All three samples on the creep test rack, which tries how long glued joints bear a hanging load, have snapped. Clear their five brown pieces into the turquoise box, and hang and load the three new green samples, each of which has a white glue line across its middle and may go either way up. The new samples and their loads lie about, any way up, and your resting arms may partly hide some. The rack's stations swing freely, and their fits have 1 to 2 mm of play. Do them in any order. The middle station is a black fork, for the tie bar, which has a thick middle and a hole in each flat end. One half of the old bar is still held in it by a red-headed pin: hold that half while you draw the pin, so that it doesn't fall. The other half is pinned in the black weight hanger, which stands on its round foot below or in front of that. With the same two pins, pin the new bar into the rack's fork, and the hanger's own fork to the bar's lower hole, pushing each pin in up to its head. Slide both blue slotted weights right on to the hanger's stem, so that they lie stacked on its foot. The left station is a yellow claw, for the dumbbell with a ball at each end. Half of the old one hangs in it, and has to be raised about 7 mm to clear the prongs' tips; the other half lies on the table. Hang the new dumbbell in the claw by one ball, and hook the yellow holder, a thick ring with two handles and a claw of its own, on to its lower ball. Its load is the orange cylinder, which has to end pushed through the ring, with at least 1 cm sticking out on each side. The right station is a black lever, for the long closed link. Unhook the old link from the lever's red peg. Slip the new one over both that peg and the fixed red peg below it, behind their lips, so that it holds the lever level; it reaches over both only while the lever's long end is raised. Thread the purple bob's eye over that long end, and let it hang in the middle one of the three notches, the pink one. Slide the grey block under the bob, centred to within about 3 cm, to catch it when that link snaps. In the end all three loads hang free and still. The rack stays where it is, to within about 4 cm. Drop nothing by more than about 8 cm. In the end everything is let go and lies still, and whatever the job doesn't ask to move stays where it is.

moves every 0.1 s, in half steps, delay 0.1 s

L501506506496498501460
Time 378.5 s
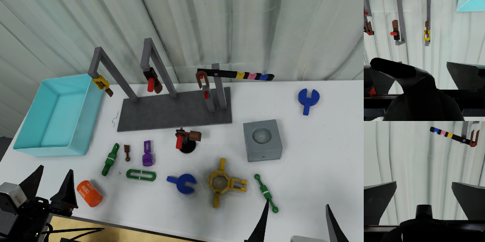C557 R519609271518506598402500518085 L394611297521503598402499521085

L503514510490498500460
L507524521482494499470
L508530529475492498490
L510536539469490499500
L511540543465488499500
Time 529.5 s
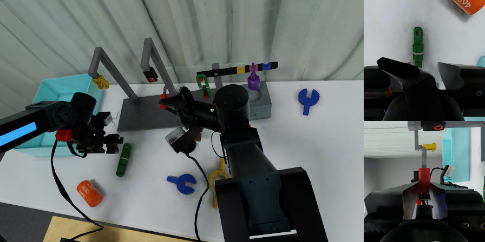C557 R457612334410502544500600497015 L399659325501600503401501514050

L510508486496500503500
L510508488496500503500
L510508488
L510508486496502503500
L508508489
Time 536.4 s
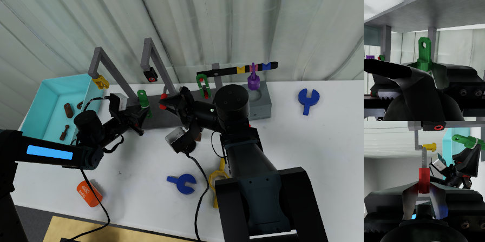C557 R457612334410502544500600497015 L431649360567525570427508568026

L535462529535512480490
L539468518526510486490
L543476506519508489490
L536482501511506494490
L530488499507502495490
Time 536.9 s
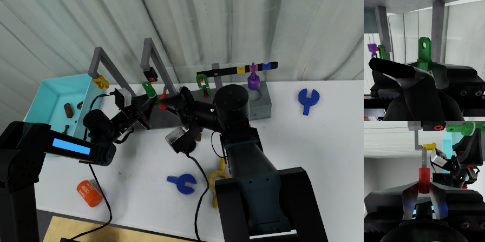C557 R457612334410502544500600497015 L439644365574504567433501574026

L522490501
L522494499
L518492499
L516492500
L516492500
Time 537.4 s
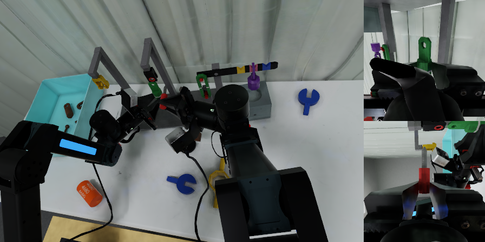C557 R457612334410502544500600497015 L444644364575502566434501575026

L518494499
L512494500
L506494501
L502494502
L502494502
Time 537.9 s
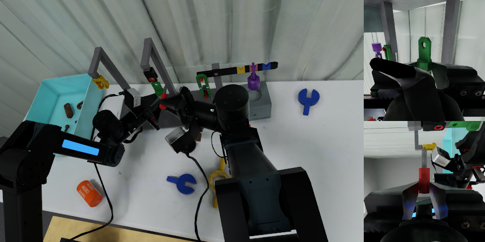C557 R457612334410502544500600497015 L446644364575502566434500575026

L502494502
L502494502
L502496500
hold
hold
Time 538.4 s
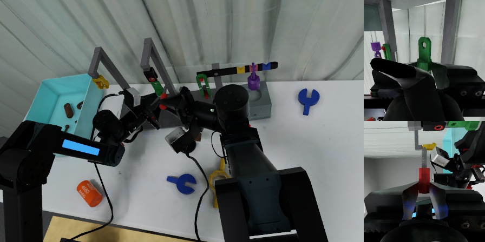C557 R457612334410502544500600497015 L446643364575501567433500575026

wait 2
L500500500
L502498500500500498490
L502496500
L502494500
L500490500
L500486500
